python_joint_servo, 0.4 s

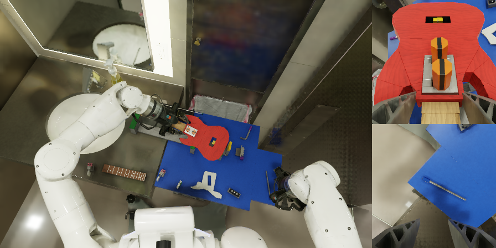R joints -52 60 56 -133 27 -26 66, 202 -408 202, 12 -12 -99, 88 48 5, 26. L joints -21 -63 31 -70 -62 -15 -62, 480 -54 159, -10 -69 -71, -83 46 -32, 46. Camera 40 -39 1083, 44 -2 -90, -2 -100 1
right.servo_j([-0.911, 1.047, 0.970, -2.315, 0.479, -0.449, 1.147])
right.gripper.move(0.026)
left.servo_j([-0.368, -1.106, 0.540, -1.226, -1.086, -0.267, -1.077])
left.gripper.move(0.046)

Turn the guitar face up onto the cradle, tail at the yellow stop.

left.servo_j([-0.430, -1.011, 0.510, -1.358, -0.936, -0.369, -0.993])
left.gripper.move(0.000)
